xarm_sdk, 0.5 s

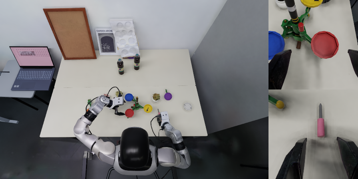R 262 -181 21, 68 16 -72, 22 -98 -1, 44. L 284 85 155, -2 -76 -65, -100 -2 6, 81. Camera -9 14 1030, 44 1 -90, 3 -100 1
right.set_servo_cartesian([262.4, -181.0, 21.0, -179.1, -44.3, 12.1])
right.set_gripper_position(450)
left.set_servo_cartesian([283.9, 84.9, 154.7, 174.9, -48.9, -84.9])
left.set_gripper_position(840)

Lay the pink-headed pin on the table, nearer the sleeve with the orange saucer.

right.set_servo_cartesian([274.4, -177.2, 8.5, -179.2, -44.0, 12.1])
right.set_gripper_position(462)
left.set_servo_cartesian([284.0, 85.0, 154.5, 175.0, -48.9, -84.9])
left.set_gripper_position(850)
